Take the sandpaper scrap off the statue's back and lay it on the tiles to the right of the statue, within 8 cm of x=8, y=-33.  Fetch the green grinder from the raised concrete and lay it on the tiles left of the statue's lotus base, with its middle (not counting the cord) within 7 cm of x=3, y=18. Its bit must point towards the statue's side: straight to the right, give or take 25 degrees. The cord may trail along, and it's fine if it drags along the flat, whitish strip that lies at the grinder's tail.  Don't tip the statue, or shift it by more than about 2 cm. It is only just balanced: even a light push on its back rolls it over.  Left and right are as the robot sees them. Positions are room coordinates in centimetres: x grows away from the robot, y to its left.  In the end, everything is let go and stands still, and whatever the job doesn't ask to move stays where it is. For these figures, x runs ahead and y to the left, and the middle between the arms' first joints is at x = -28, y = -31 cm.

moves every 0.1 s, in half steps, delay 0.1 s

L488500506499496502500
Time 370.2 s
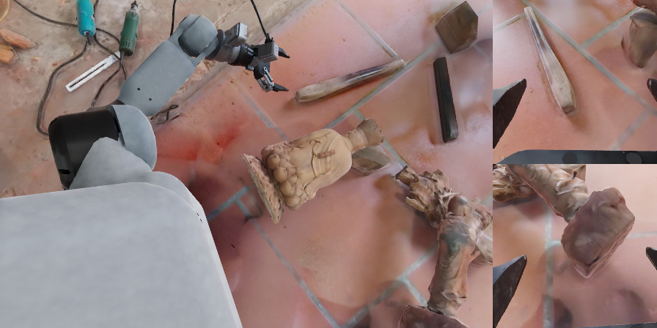C575 R599743196567558546557499418102e466678130 L532743379582558497496501400101e416693308

L475500510499492502500
L444498524496482505500
L420500532492474507500
L396498545493466510500
L385496549491462509500
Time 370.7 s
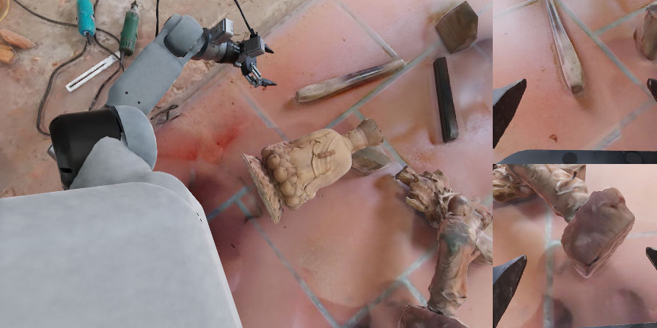C575 R599743196567558546557499418102e466678130 L517743386578562509514496401101e411692303

L380494551491462509500
L379494553492462512500
L379496553492460512500
L380494551491460509500
L378496550491462509500e472482484
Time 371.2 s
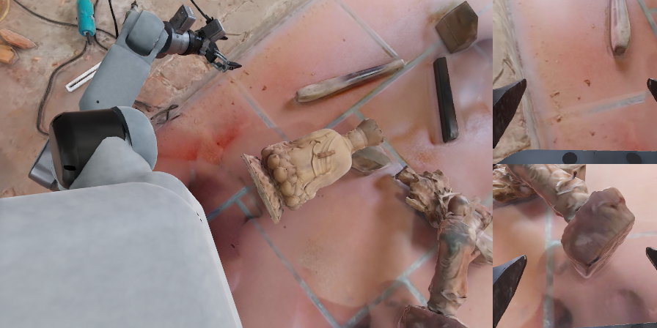C575 R599743196567558546557499418102e466678130 L489742397567570527545491411101e404689295

L377494552492462512500e472482493
L375498551491462514500
L381494554491462509500
L360514546487462518500e373352556
L351524541486460520500e412376549
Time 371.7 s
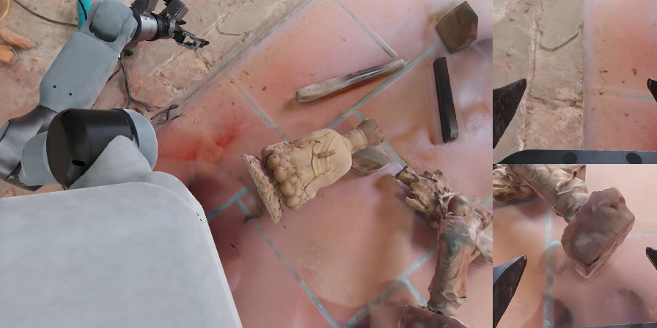C575 R599743196567558546557499418102e466678130 L458740413548577543576489436101e388673298

L363522540488462516500
L371522542489462514500
L372524549489462513500e481446540
L374526550489462513500e489454546
L375538547489462514500
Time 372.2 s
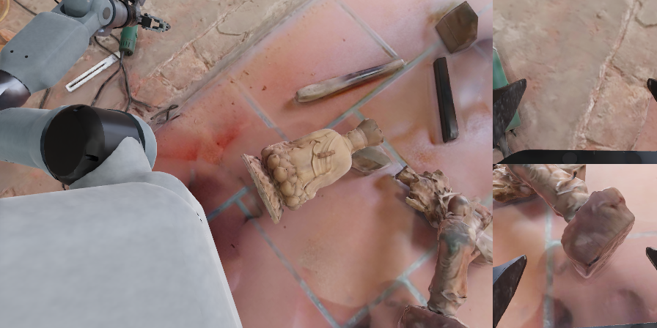C575 R599743196567558546557499418102e466678130 L429744424526585547593492463101e377656308

L382544543489464513500
L406542534491470509500
L421540526494474508500e511490541
L449530518495482506500e505482536
L463520509495490506500
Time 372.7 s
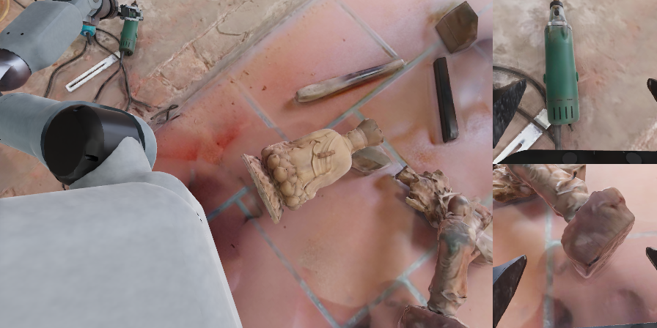C575 R599743196567558546557499418102e466678130 L405754433505589544600499491101e379653318

L480510504
L491504500e497490505
Le496490503
hold
L497502496
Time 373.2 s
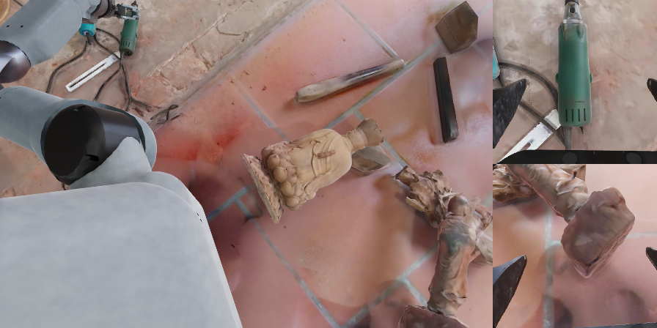C575 R599743196567558546557499418102e466678130 L403755434503590544600500493101e380651321

hold
hold
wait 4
L497524516500498500488
L492548534500498500488
L490562540500498500491e535502561
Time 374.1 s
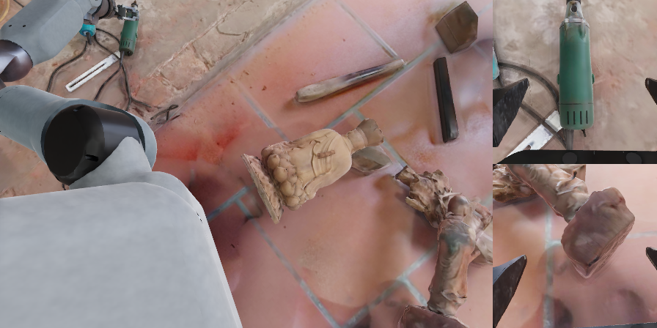C575 R599743196567558546557499418102e466678130 L403759437503590544600500493092e382652324

L483566536e538500560
L480548519
L484546510
L494546508500498500500
L498544508e527510526
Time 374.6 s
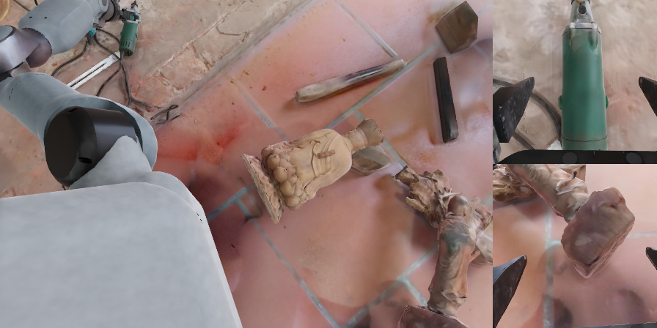C575 R599743196567558546557499418102e466678130 L401772442503590544600500494090e389654333

L495532506e519500525
L494524504
L496524500
L499520502
L499516502
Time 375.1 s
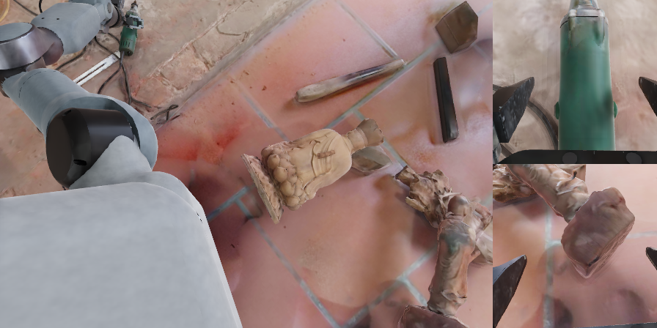C575 R599743196567558546557499418102e466678130 L400779442503590543600500494090e394657337

L499514502
L499516502
L499516502e512500512
L499512502e507496512
L497504501
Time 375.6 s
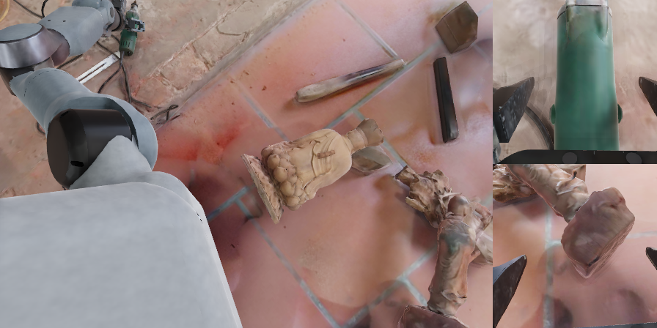C575 R599743196567558546557499418102e466678130 L400783442502590543600500495090e396658338

hold
hold
hold
L501500503500498500460
L501500503500498500460
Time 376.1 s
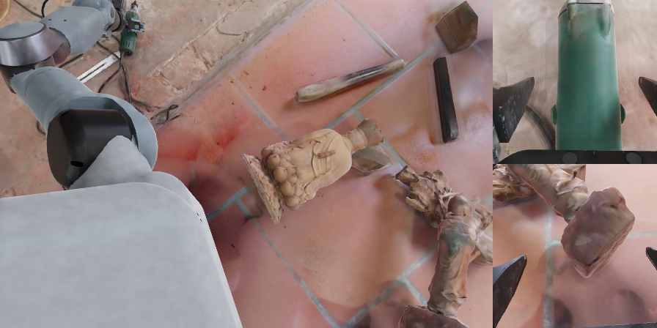C575 R599743196567558546557499418102e466678130 L400783442502590544600500495080e397658339

L501500503500500500460
L500500500500500500460
L500498500500500500460
L500498500500500500460
L500500500500500500460
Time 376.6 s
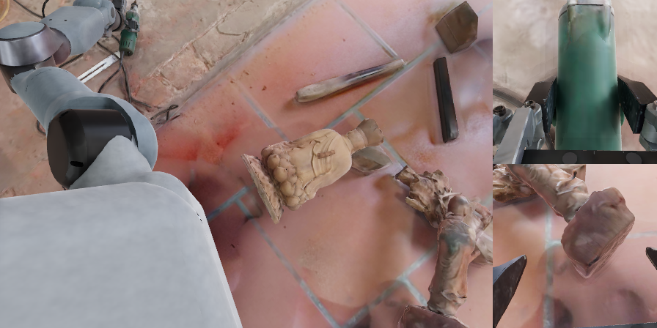C575 R599743196567558546557499418102e466678130 L400783443502590544600500495048e396658339

L499500502500500500460
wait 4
L500492500
L500484500
L501464503
L505446507503502499490
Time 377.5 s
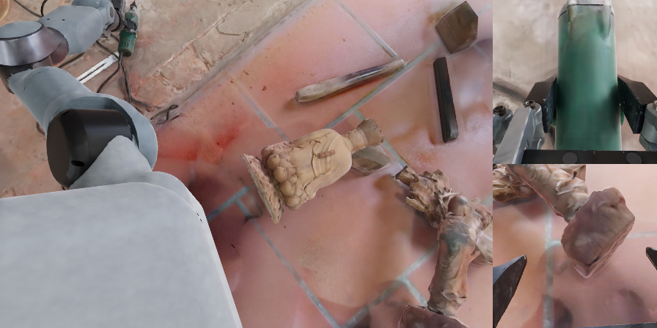C575 R599743196567558546557499418102e466678130 L399781441501591542600500496048e394654338

L521426501503514499490
L535412497503526499490
L560424482504540497490e462408504
L577440470504550497490e474414508
L584468454501556498490
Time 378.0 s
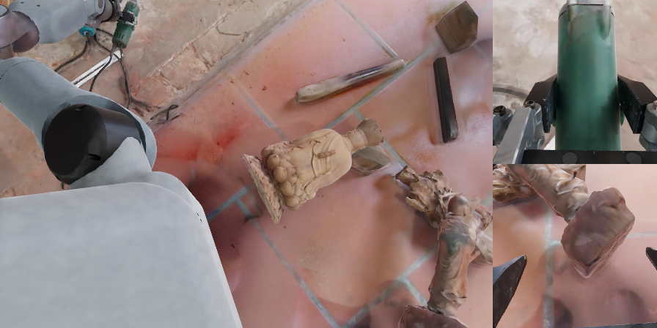C575 R599743196567558546557499418102e466678130 L408765437513590542595500470048e386640338

L582484455503554499490
L584496454501554498490
L586500450501554498490
L583502451501552498490
L583502451501552498490
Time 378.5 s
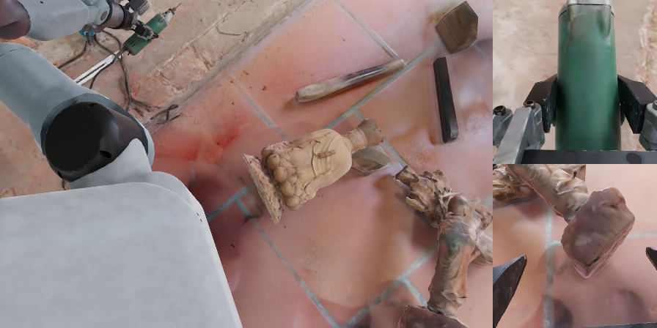C575 R599743196567558546557499418102e466678130 L428764425532589532570500429048e387630342

L583502451501554498490
L584500454501554498490e522496524
L583502451501554498490e524500525
L586500455500552496490
L591500453500552496490
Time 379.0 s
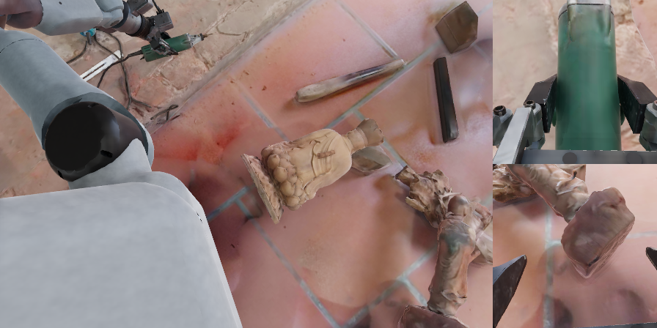C575 R599743196567558546557499418102e466678130 L447765411543589513528500404048e393628349

L589500454502552496490
L585500452499552497490
L586500450499554497490
L588500456502554496490e552506536
L583500456500552496490e550514531
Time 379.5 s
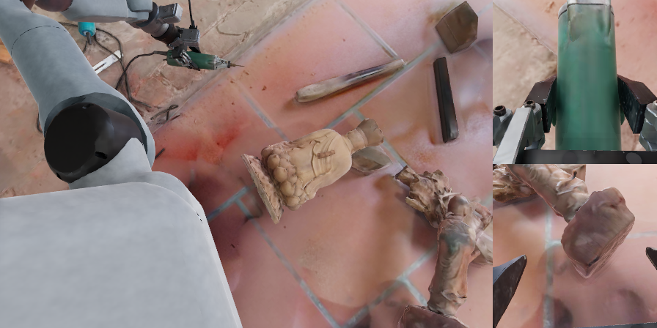C575 R599743196567558546557499418102e466678130 L467767399545589491480500402048e405628358

L586498455500552496490
L589498458500552496490
L593498458500552496490
L598498458499552493490
L600504459499552493490
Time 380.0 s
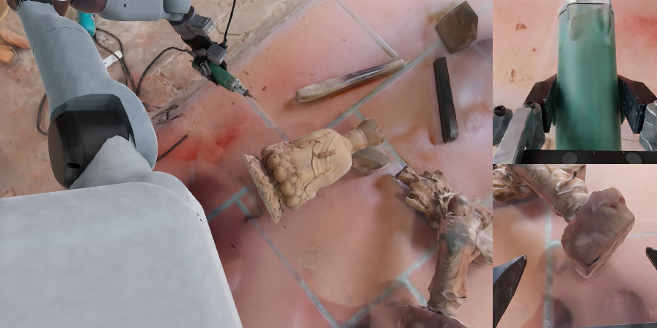C575 R599743196567558546557499418102e466678130 L484769385534589469436498423048e415640361

L598514463499550493490
L586536468499548493490
L574556476498546495490
L548568488499532497490
L534570499500520496490
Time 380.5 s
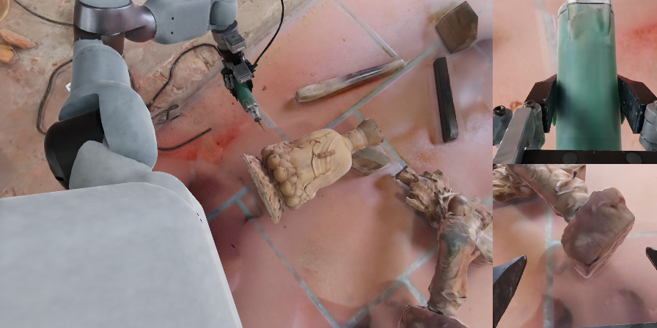C575 R599743196567558546557499418102e466678130 L500781376520588456410499457048e431663357

L515564505501508498490
L509558504
L512546503
L510536503
L509522504
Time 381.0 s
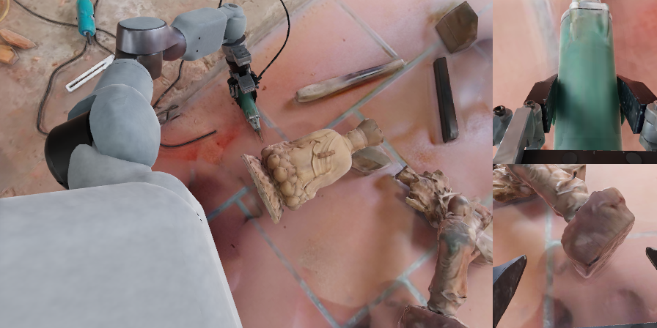C575 R599743196567558546557499418102e466678130 L501795377518588456408499461048e445673353

L507516499
L505508498
L504504495
L504502495
L504500495
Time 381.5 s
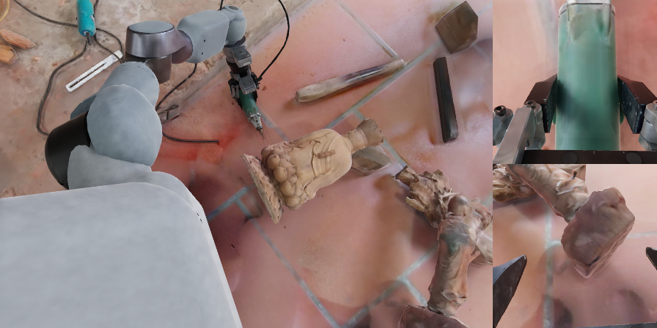C575 R599743196567558546557499418102e466678130 L501797377519588456408499460048e449674352

L504500495
L505500498
L505500498
L504500497
L504500497
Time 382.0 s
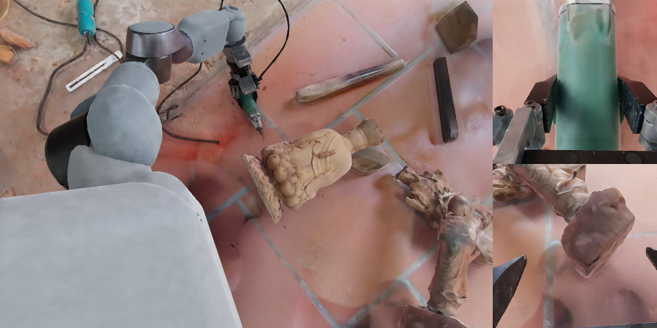C575 R599743196567558546557499418102e466678130 L502797377519588456408500460048e449674352

L504500497
L505500498
L505500498
L504500497
L504500497
L504500497
L504500497
L504500497
L504500497
L504500497
L504500497
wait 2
L503500499498502499524
L503500499498502499524
L502500501500500500521
L495502502502500501507
L494502499
